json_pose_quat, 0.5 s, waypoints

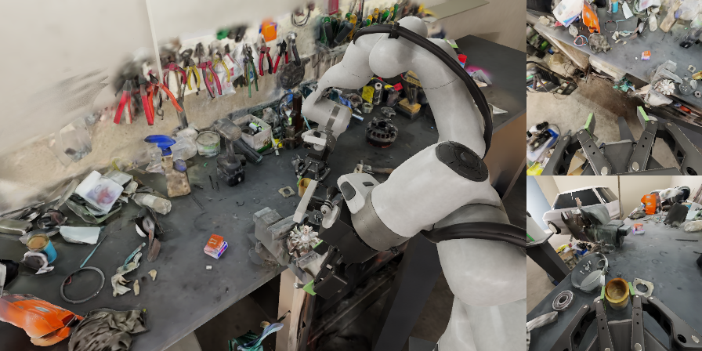R 450 -276 44, 15 91 -39, 99 -17 0, 47. L 346 356 397, 48 -2 -88, -2 -100 2, 88. Camera 324 808 997, 20 -74 -64, -96 -27 1
{"right": {"position": [0.450, -0.276, 0.044], "rotation": [0.357, -0.636, -0.538, -0.423], "gripper": 0.047}, "left": {"position": [0.346, 0.356, 0.397], "rotation": [0.010, 0.969, -0.008, 0.248], "gripper": 0.088}}

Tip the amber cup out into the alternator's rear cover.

{"right": {"position": [0.449, -0.277, 0.041], "gripper": 0.060}}
